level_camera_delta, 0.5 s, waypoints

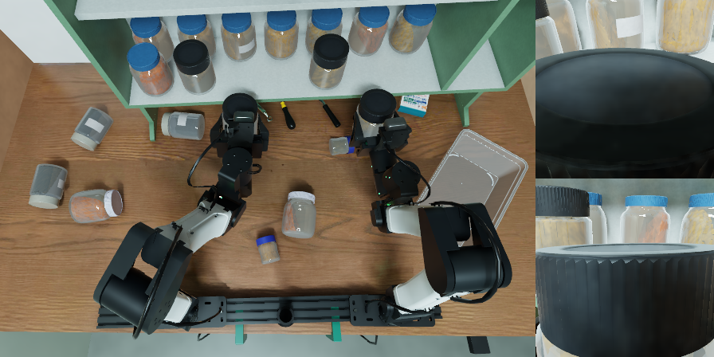R 239 692 414, -12 -13 98, 99 -3 11, 83. L -77 695 408, -2 11 99, 100 9 1, 84. Camera 916, -2 94 35, 100 2 0

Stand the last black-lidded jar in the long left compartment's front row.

R509450509509507504485 L502448506509497493485
